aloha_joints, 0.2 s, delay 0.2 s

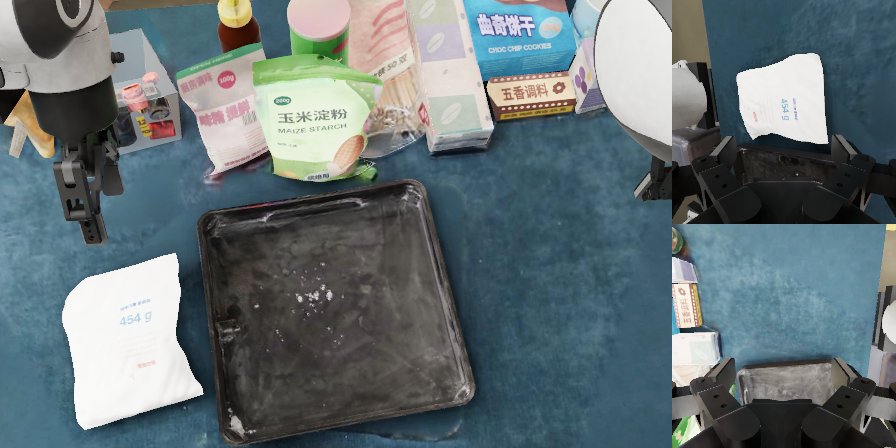R joints 1 -40 0 -154 -1 113 46, 328 -247 314, -1 -1 -100, -100 0 1, 85. L joints 30 8 -31 -131 4 108 -138, 381 243 158, -52 1 -86, 86 -2 -52, 85. Camera 41 33 859, 40 -4 -92, -9 -100 0
[0.518, 0.144, -0.547, -2.295, 0.069, 1.876, -2.410, 1.00, 0.011, -0.702, 0.001, -2.682, -0.010, 1.969, 0.805, 1.00]

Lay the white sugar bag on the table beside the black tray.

done
